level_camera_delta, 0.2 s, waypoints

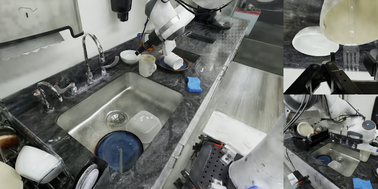R 13 397 837, -58 75 32, -48 1 -88, 52. Camera 531, 4 65 76, 100 -6 0

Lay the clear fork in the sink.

R498498500500498501458
